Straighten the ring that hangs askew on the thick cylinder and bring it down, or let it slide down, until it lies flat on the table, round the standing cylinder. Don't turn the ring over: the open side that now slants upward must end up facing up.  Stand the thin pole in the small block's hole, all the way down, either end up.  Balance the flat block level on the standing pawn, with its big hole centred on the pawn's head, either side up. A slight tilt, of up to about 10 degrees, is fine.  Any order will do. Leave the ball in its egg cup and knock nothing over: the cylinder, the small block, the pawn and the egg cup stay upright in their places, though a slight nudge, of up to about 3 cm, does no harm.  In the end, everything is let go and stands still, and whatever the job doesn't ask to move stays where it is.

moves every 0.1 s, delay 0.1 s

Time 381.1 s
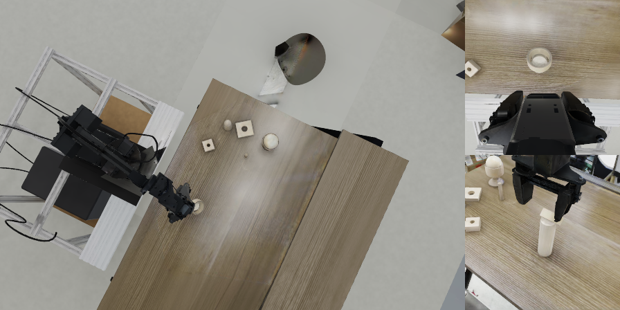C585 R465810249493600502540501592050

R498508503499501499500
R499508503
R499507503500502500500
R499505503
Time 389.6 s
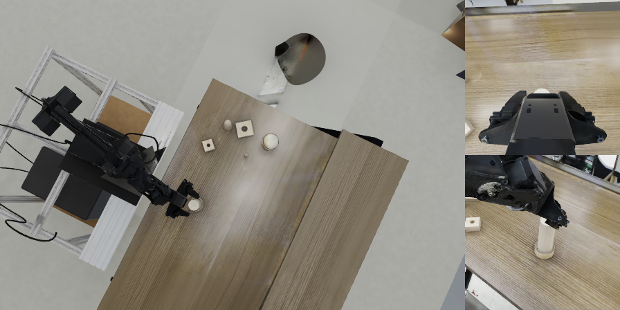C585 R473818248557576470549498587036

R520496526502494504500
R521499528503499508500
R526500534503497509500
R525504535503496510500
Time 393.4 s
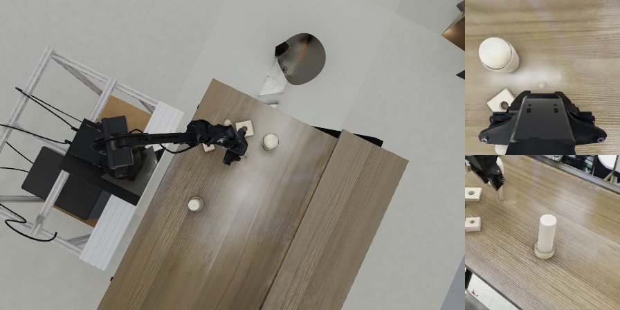C585 R504831283533593484547499588030

R499503499
R489494502500499502500
R480483505501497503500
R469484503501499502500
R468487502
R471494501501500500500
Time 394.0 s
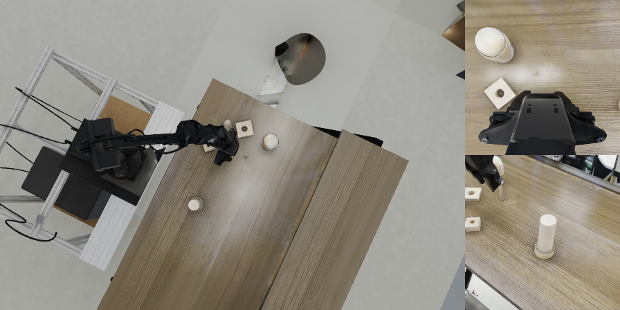C585 R496827282531594484547500588030

R477495501
R479497500
R482497501
R485498501
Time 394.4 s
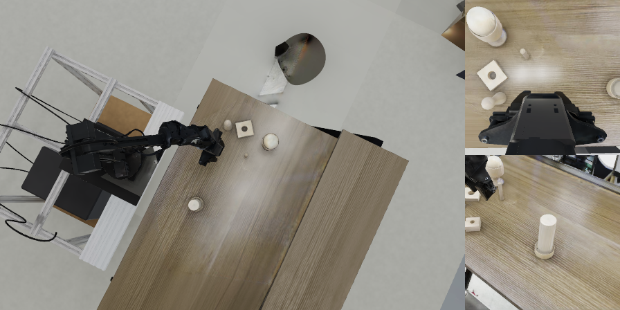C585 R488825282532593484546499589030

R490499502
R491499501
R491499501
R490500501
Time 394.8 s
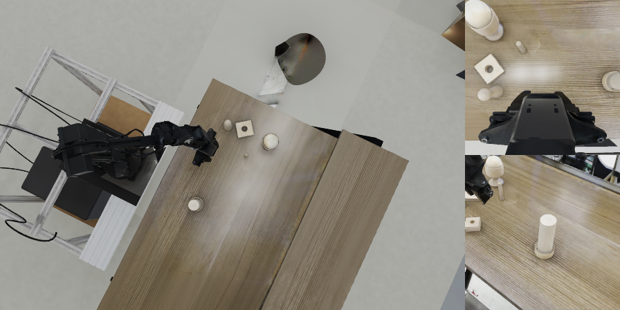C585 R484825281532593484546499589030

R490500501
R490499501
R493499502
R495500502
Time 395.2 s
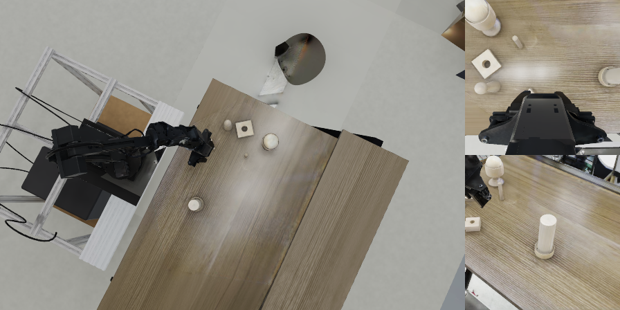C585 R481824281532593484546499589030

R497501502
R498501502
R497501502
R497501501
R497501501
R498501502
R498501501
R497501501
R497501502
R498501501
R498501501
R498501501
R513502501500500499500
R528503500500500498500
R527504500
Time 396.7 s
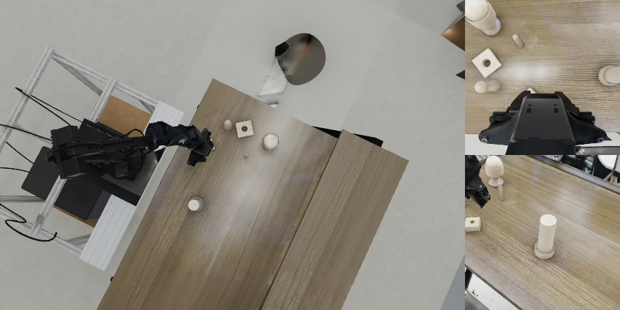C585 R483824282533593484546499589030

R528507500499500499500
R533509501499498499500
R532509502
R530512500
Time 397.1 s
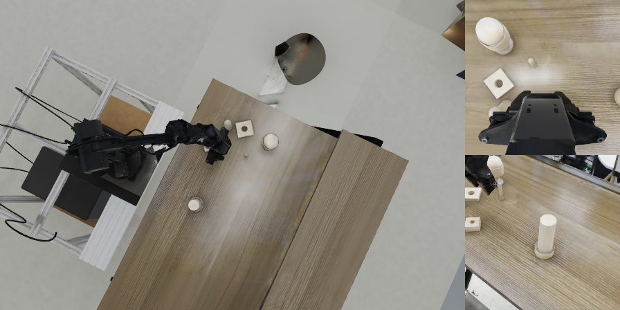C585 R494826283534593484546498589030

R528514498
R525514497
R514509497
R510509497
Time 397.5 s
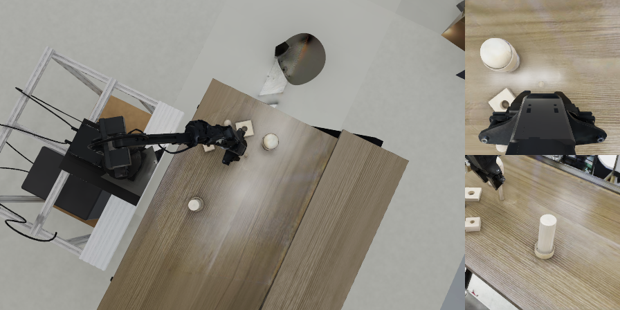C585 R504831283534593484547498588030

R510511496
R510512496
R508510496
R507507496
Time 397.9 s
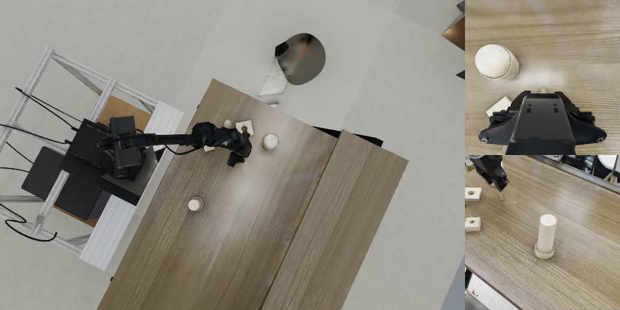C585 R507834282534593485547497588030

R505507497
R505507497
R505508497499500499500
R505507497
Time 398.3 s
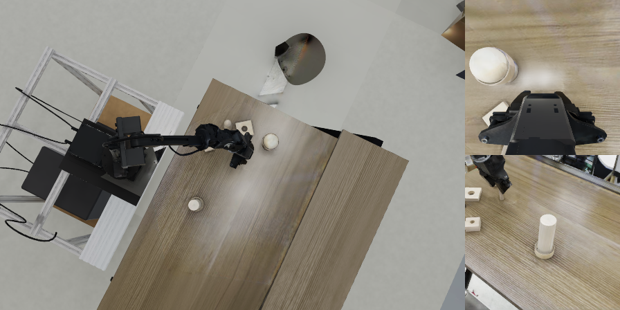C585 R509837281534593484546498589030

R503505498
R502502499
R502500499
R502500500
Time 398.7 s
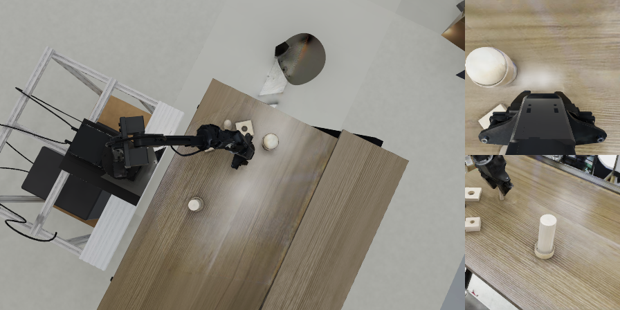C585 R509838280534593484545499589030

R502501499
R502500499
R502501499
R502501499
R502500499
R502500499
R503500499
R502500499
R502501499
R502501499
R502500499
R502501499500500500470
R502501499501501500470
R502500499501501500484
R501501499500500500493
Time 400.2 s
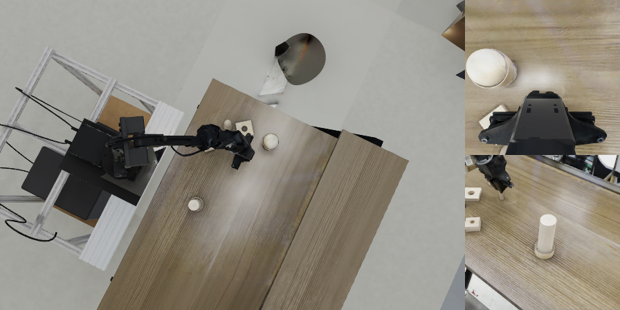C585 R510838280535592484546499589007

R501501499500500500493
R501501499500500500493
R492493503499499500493
R483484506497498500493
R475482510497498495493
R470483514497498489493
R477489512498497491493
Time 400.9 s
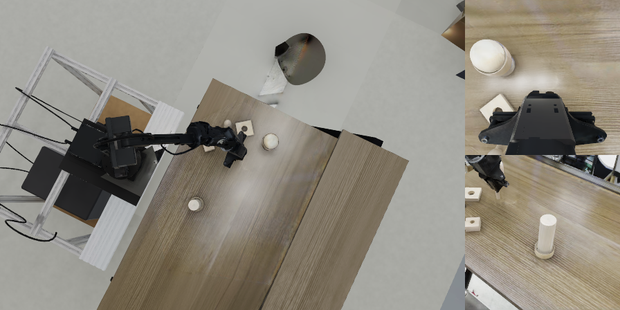C585 R503833281538590480547500588007

R476492510496497492493
R470494507494499492493
R468495509494498493493
R473496508496498493493
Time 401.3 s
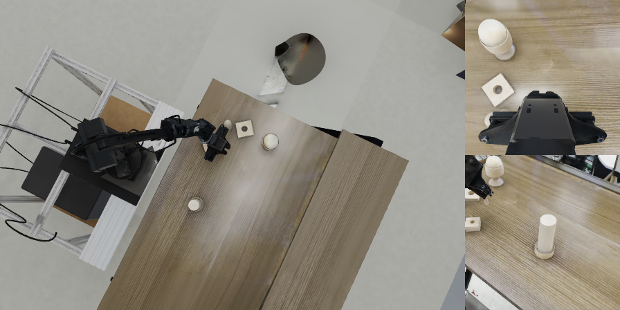C585 R493831284549584475547499588007

R478498508497498494493
R482499507497498495493
R486499506497498496493
R490503504498498499493
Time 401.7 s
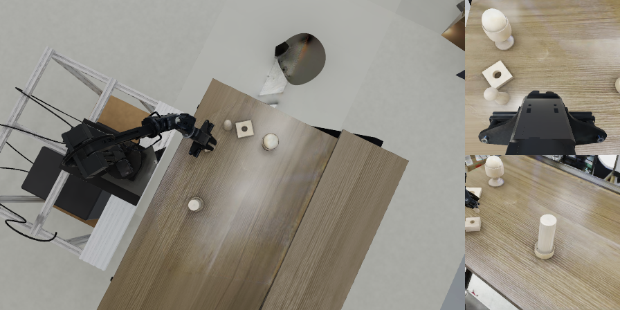C585 R485830287555578472547499588007

R494505504
R496507503500498500493
R496508503
R496508503
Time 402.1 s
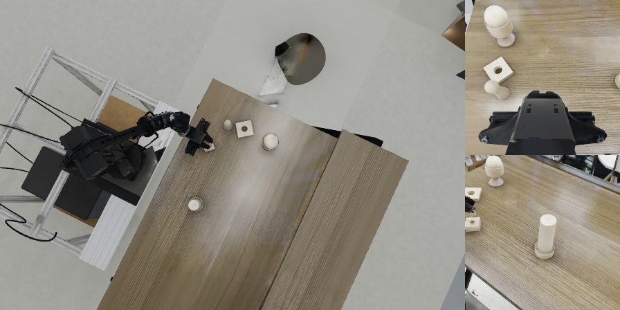C585 R483831288558577472546498589007

R496509504499497502493
R496507503500498502493
R497504502
R499502502
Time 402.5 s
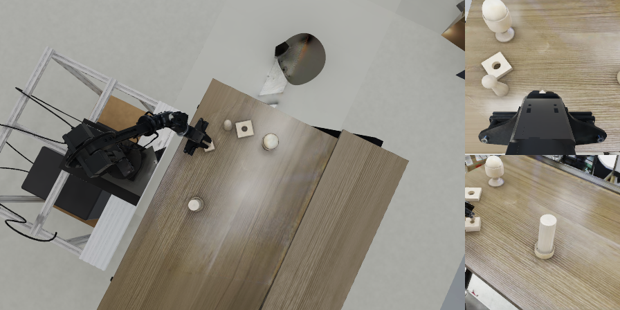C585 R482833288557577472546498589007

R500502502
R499502502
R499502502
R499502502
R499502501
R499502501
R499502501
R499502501
R499502501
R499502502
R499502502
R499505502
R499507502499498500493
R498508502
R497507502
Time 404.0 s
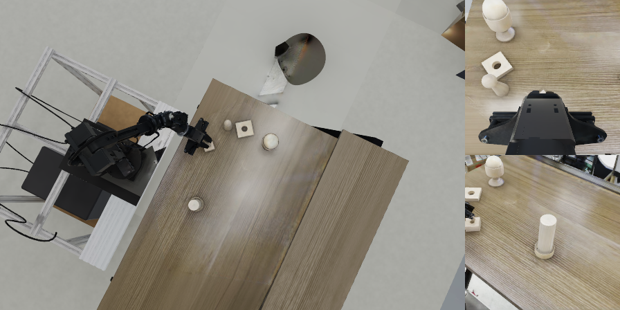C585 R482834288558577472546498589007

R496505500499499501493
R495504498498500501493
R498501501501501503493
R502499504505501503493
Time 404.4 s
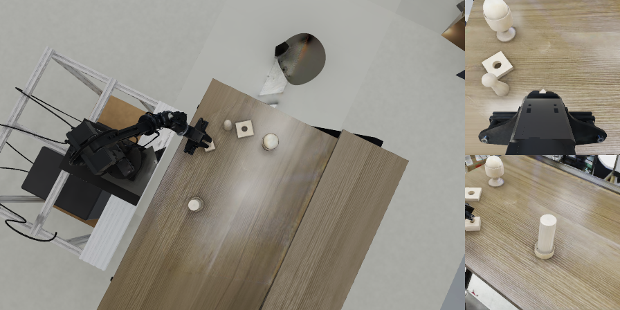C585 R482834289559576472545497589007

R504499502507500508493
R505500500507499512493
R505503497507502513493
R504506497507501514493
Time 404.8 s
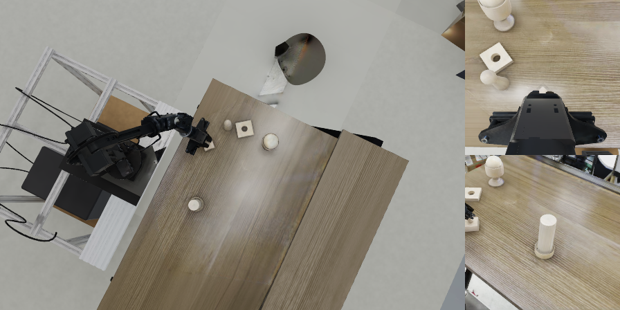C585 R482835289547585478545498589007

R505506497506501511493
R505507497505502508493
R502507498502501505493
R499506497
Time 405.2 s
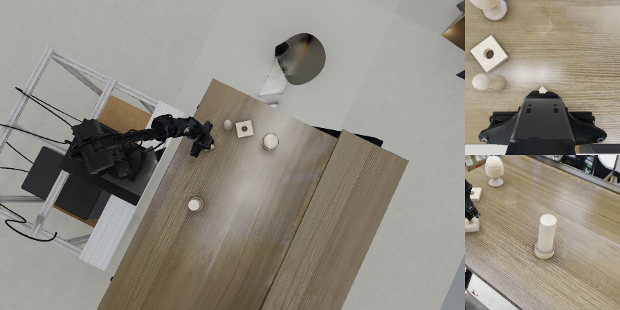C585 R482837288534593484546498589007

R498506498499500501493
R497506498
R499504498
R499503499
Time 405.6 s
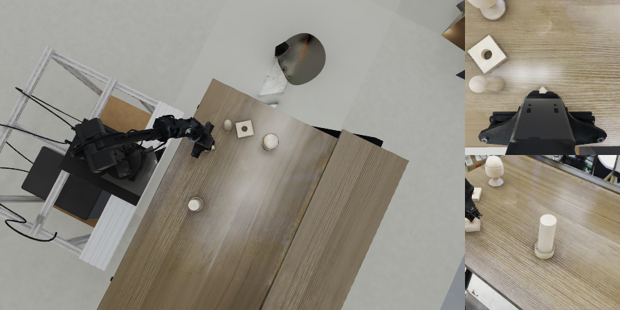C585 R483838288534593484546498589007

R498503499
R498503499
R499503499
R498503499
R499503499
R499503499
R498503499
R498503499
R499503499
R499503499
R498503499
R498503499500500501518
R499502499500500501518
R498503499500500501514
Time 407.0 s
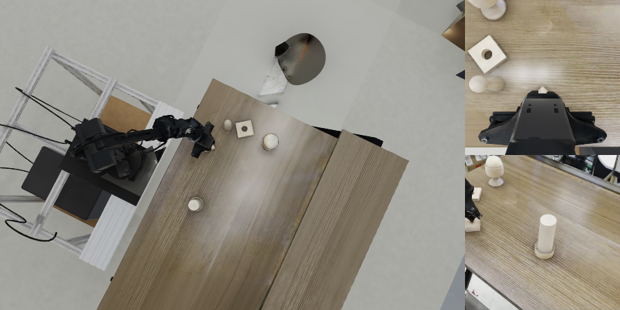C585 R483838288534593484546498589016

R499502499
R499502499
R499502499
R499502500
R499499499
R497497498499500501500
R501491502500499500500
R503487507501498499500
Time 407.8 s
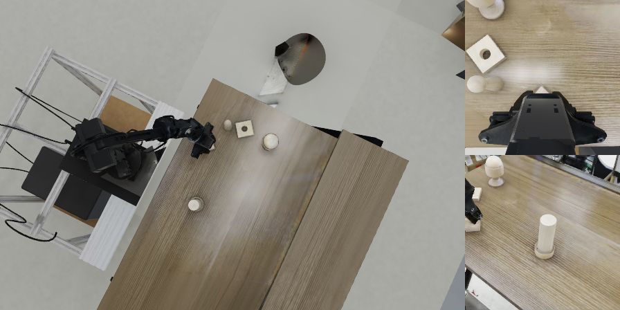C585 R482838288534593484546499589024

R501481507
R498478506
R499486504
R501494504
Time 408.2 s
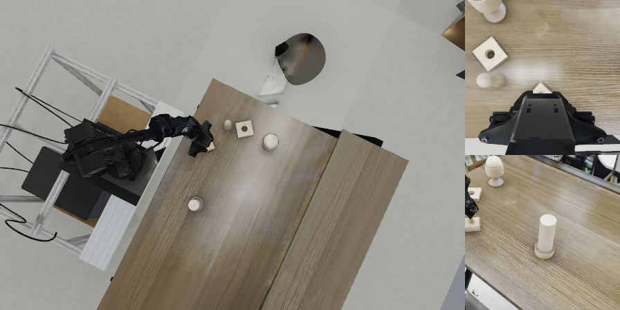C585 R481832288533593483547499588024

R500499502
R500499502
R500499502
R500499502
R500499502
hold
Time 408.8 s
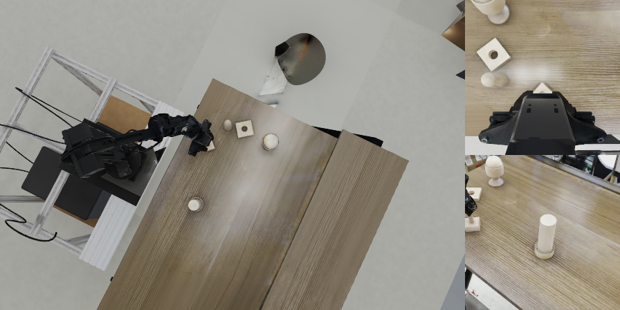C585 R481832289534593484546499589024

hold
R508493502501497504526
R516487503502495508526
R524482506503491509515
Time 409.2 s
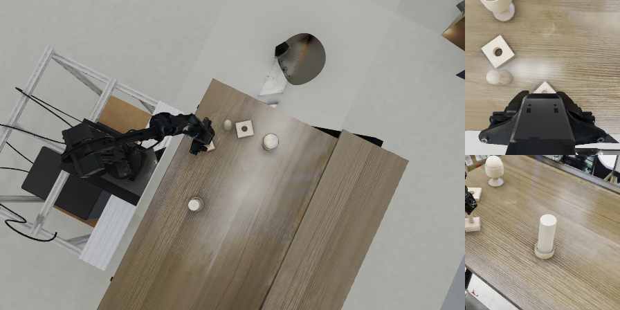C585 R483829290532594487542499591041

R525483506504488511500
R527489508504487512500
R529494509504487512500
R528505509503487513500
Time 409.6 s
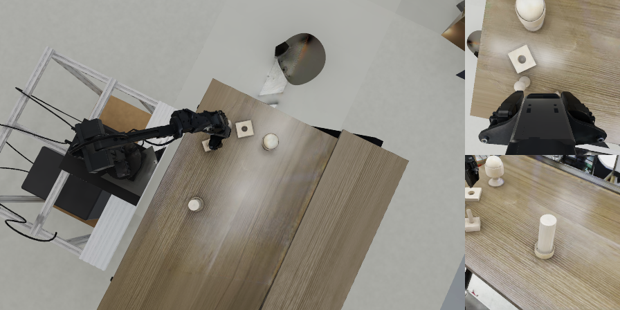C585 R493822294519598496523499597049

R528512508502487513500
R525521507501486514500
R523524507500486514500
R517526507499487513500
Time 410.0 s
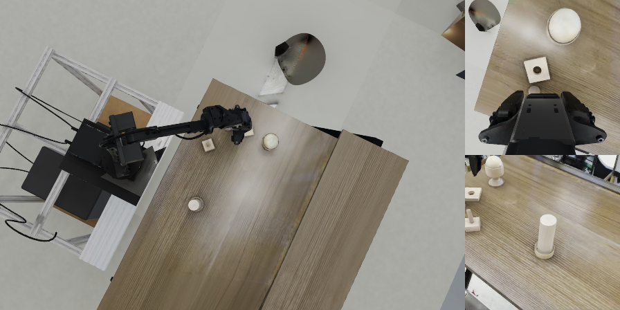C585 R503825298502600500502500600049

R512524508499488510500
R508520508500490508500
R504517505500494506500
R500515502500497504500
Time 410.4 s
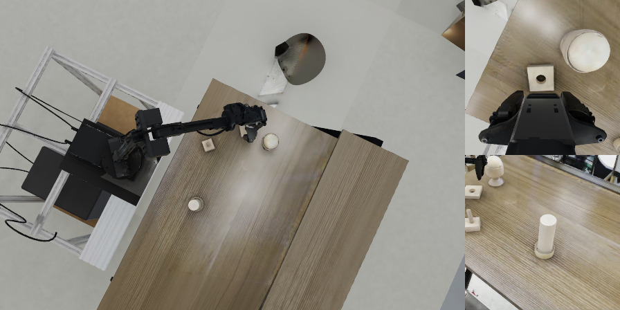C585 R508832299491600499488500599049

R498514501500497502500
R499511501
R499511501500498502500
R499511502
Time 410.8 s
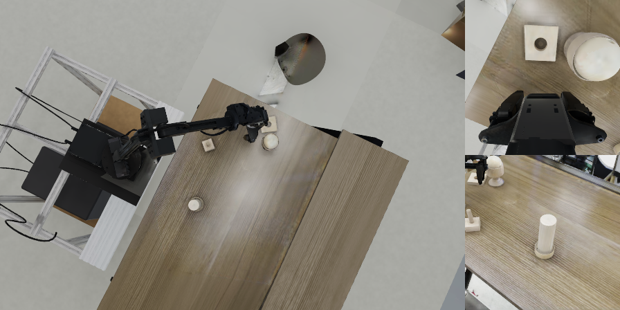C585 R508836300487599498485500599049

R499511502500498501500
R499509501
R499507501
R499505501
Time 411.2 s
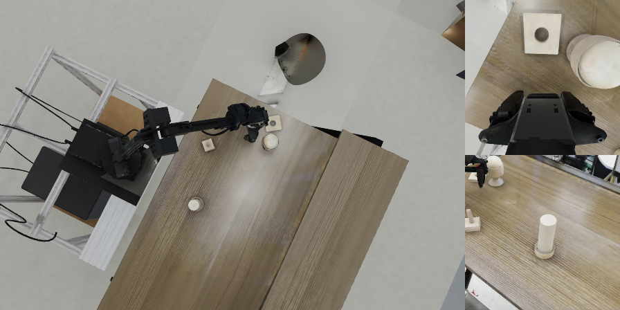C585 R509838300487599498484500599049

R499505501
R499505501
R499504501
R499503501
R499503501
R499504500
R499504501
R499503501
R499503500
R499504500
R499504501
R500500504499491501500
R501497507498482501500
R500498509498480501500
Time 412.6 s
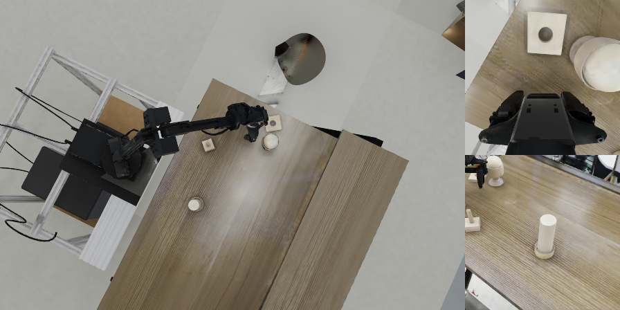C585 R508838301486599497477499597049

R501498511499480500500
R502500510499480501500
R504501509499481501500
R507502508499481501500
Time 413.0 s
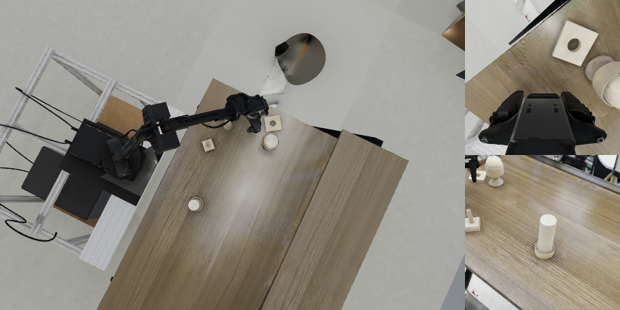C585 R509836305488599493451500587049

R509503506499481501500
R510504504499481501500
R510504502499481501500
R510504500499481501500
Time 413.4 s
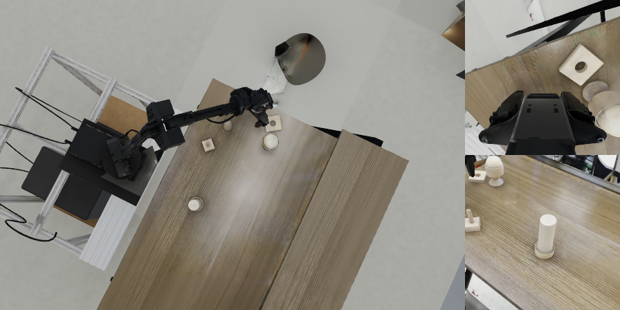C585 R514836307490599490430500571049

R510504500499481500500
R512505495499482500500
R514504491499483501500
R514504492499484501500
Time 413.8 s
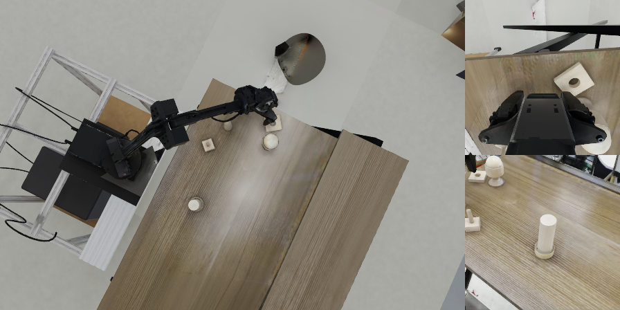C585 R518837307493599488413500549049

R512504494499483501500
R512503494499482500500
R512502493499482500500
R512501493499483501500
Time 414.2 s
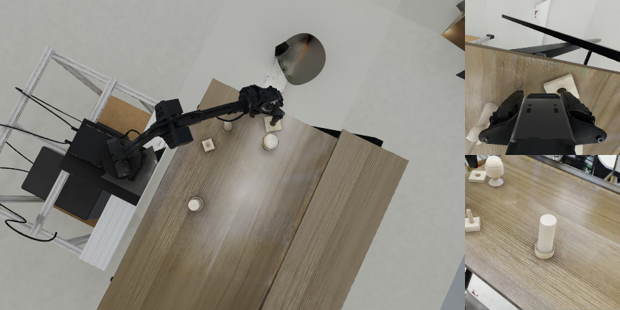C585 R523837307496599486403500524049

R512500492499483501500
R511500492499482501500
R509500491499484500500
R506501492499490500500
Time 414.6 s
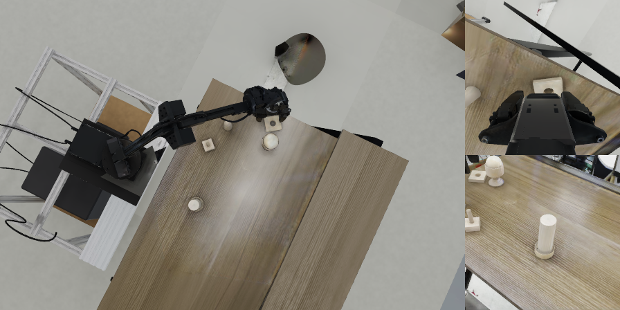C585 R528836306500599486400500498049

R506504494499495499500
R506507495499497499500
R507509494500497499500
R507510494500497499500
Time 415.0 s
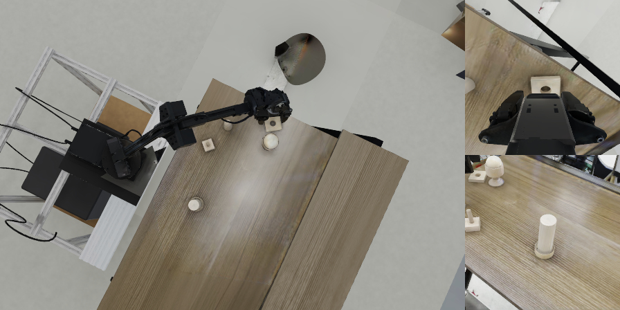C585 R529836305501599485400499490049

R506508495
R504506496
R503503497
R503503497
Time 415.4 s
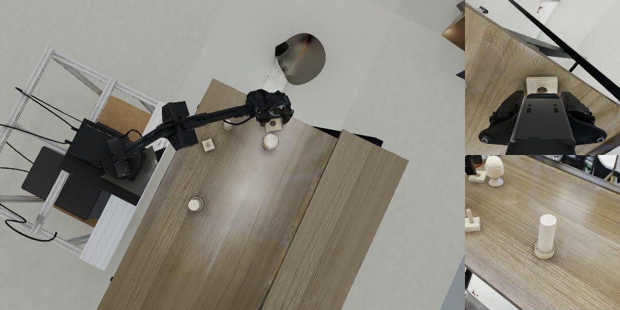C585 R530838304502599486401500489049

R503503497
R502503496
R502503496
R502503496
R502503496
R501503497
R502503496
R502503496
R502503496
R502503496
R499508495
R497512495499499500500
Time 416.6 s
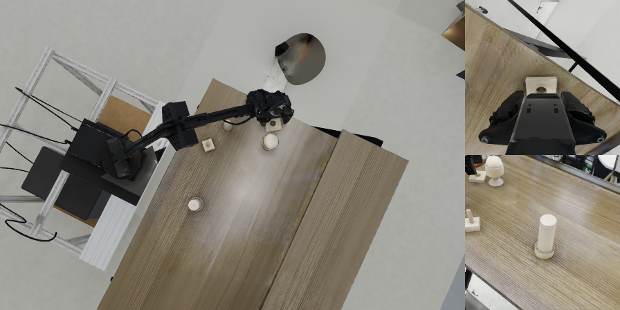C585 R531838305503599486401501488049

R497512494
R499510494
R500510494
R500511494
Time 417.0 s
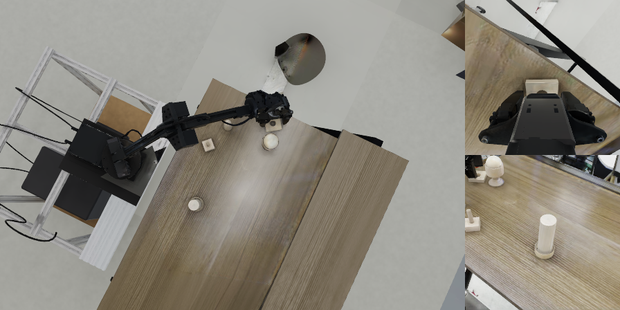C585 R530840304503599486401502488049

R500512494
R500512495
R499510495
R500506495
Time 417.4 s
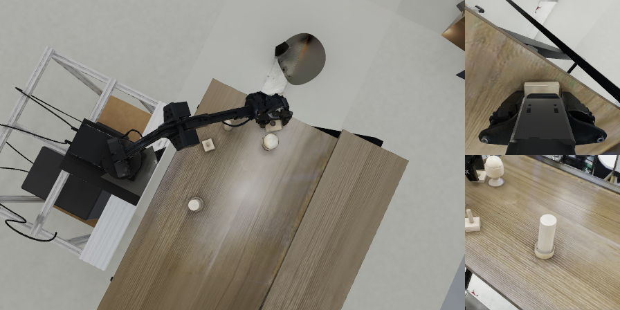C585 R530843304503599486401502488049

R500505495
R501504496
R501504496
R500504496
R501504496
R501504496
R501504496
R500504496
R501504495
R500503496
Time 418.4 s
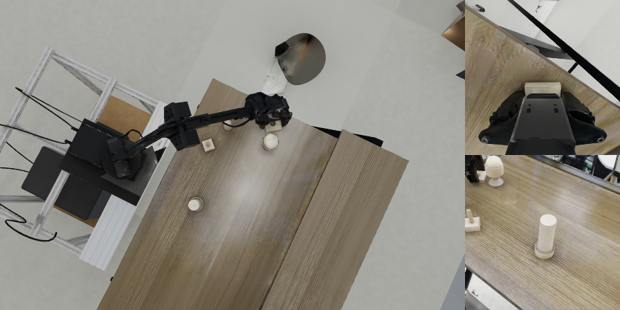C585 R530844303503599486401501488049

R500503497
R501502498
R501503498
R500503497
R500502498
R500502497
R500502497
R501502498
R501502498
R500503498
R500502497
R500502497499499501460
R500503498500499501460
R500502498500500501460
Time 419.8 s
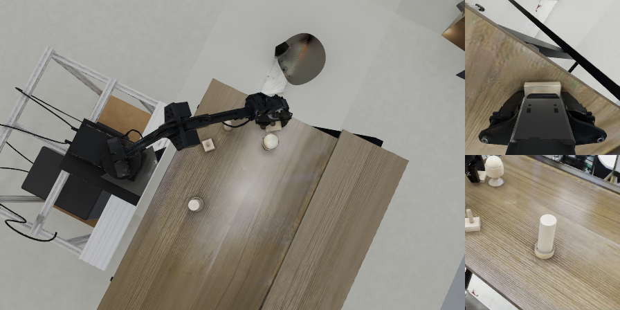C585 R530844303503599486401501487044

R500502498500500500460
R499503498500500501460
R498485509501501500490
R495469519502501498490
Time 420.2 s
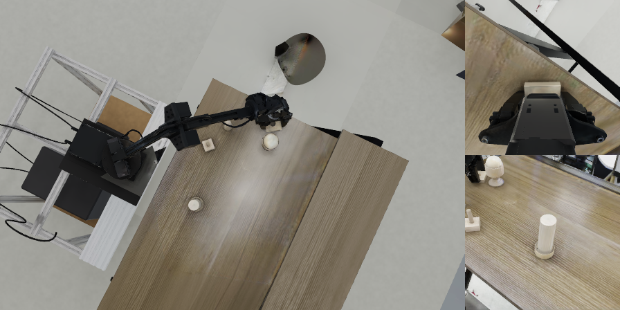C585 R530844303503599485401501487044

R482465517500492500490
R473463514499483500490
R466466512499480499490
R465470510501479498490
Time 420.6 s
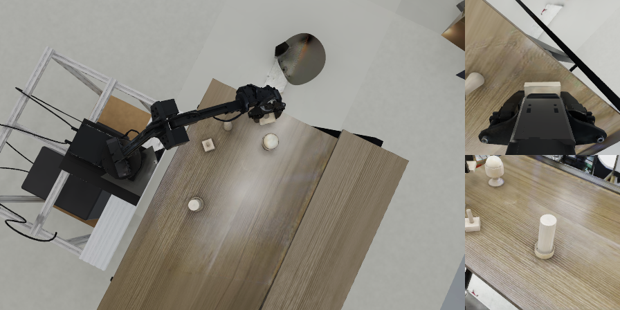C585 R523833307504599485403500475044

R468479507501482498490
R474488505501487498490
R479494502500490499490
R483495502500492499490
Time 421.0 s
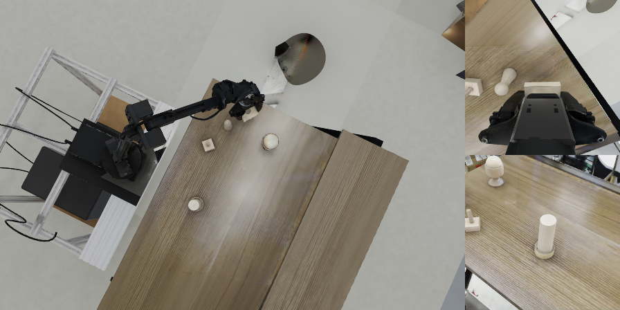C585 R511827309507599487411500455044

R489495502500494499490
R490497502500495499490
R491499501500496499490
R491498502501497499490
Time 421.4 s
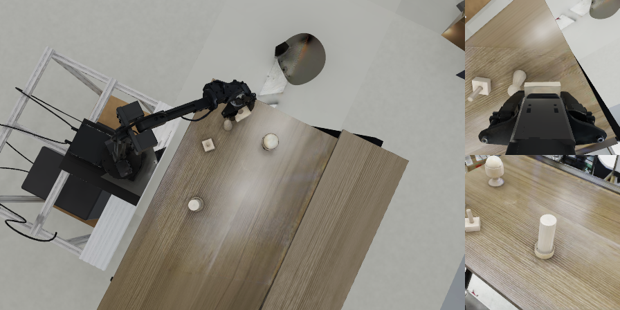C585 R507826309508599487414500450044

R492498502500497500490
R492498501500497500490
R492499501500496499490
R493499502501497499490
